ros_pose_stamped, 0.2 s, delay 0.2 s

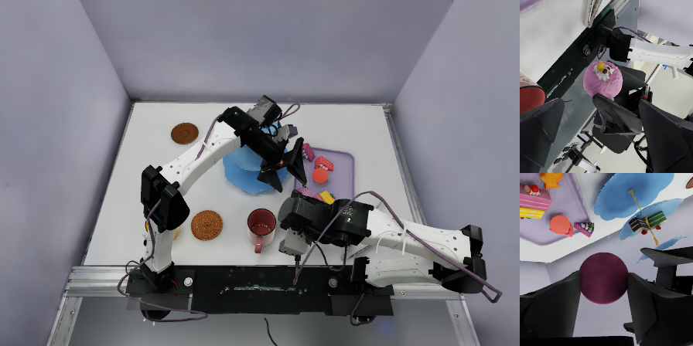R 182 -111 226, 59 19 -78, 21 90 37, 52. L 216 -79 255, -29 -74 -61, -17 -58 79, 92. Camera -165 19 933, 52 -1 -86, 0 -100 2
right_pose: {position: {x: 0.1816, y: -0.1107, z: 0.2265}, orientation: {x: 0.159, y: 0.931, z: 0.151, w: 0.292}}
right_gripper: {position: 0.0523}
left_pose: {position: {x: 0.2165, y: -0.0786, z: 0.2550}, orientation: {x: 0.885, y: -0.144, z: -0.094, w: 0.433}}
left_gripper: {position: 0.0923}

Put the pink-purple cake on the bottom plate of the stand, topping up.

right_pose: {position: {x: 0.1816, y: -0.1106, z: 0.2265}, orientation: {x: 0.159, y: 0.931, z: 0.151, w: 0.292}}
right_gripper: {position: 0.0122}
left_pose: {position: {x: 0.2128, y: -0.0865, z: 0.2519}, orientation: {x: 0.882, y: -0.183, z: -0.076, w: 0.428}}
left_gripper: {position: 0.0925}
